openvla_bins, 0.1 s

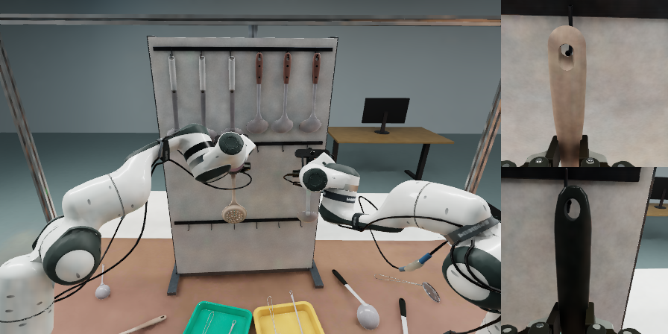R 242 23 1152, 16 -5 99, 99 1 -16, 24. L -69 18 1116, -5 24 97, 100 -4 6, 20. Camera 1057, 0 -92 -38

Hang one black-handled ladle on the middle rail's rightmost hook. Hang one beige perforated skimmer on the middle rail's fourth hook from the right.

128 130 129 128 128 128 0 128 128 128 128 128 128 1
